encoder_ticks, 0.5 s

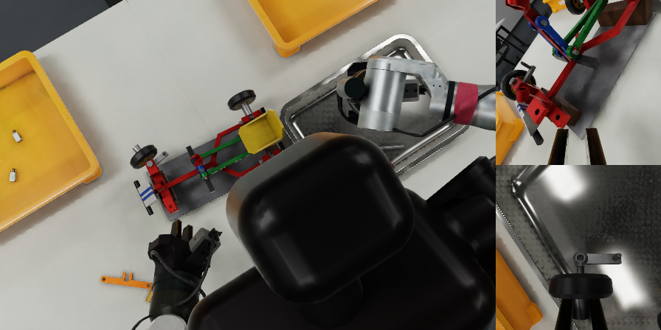R joints -20 -60 30 -117 -28 75 80, 288 -322 77, 24 -16 -96, -84 47 -29, 14. L joints -8 56 -58 -117 -60 32 39, 234 124 84, 72 -45 -53, -70 -47 -54, 16. Camera 89 63 1285, 15 -9 -98, -53 -85 0
1823,1365,2389,717,1728,2906,2955,14,1953,2682,1387,712,1360,2414,2492,16

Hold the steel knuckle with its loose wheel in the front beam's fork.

1821,1381,2402,746,1743,2886,2948,0,1953,2682,1387,712,1360,2414,2492,15
